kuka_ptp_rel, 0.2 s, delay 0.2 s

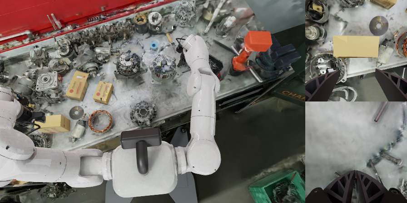R joints 2 -77 -79 -30 106 30 47, 611 -281 17, 19 7 -98, 68 -73 8, 3. L joints 92 68 -46 -107 -112 42 -41, 236 495 233, 0 0 -100, 3 -100 0, 70. Camera -48 -31 1150, 35 -2 -94, -9 -100 -1

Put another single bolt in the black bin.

R: PTP_REL {A1 2.18, A2 0.05, A3 -0.42, A4 -0.52, A5 -0.72, A6 0.71, A7 1.61}
R: GRIP(0.0)
L: GRIP(70.6)
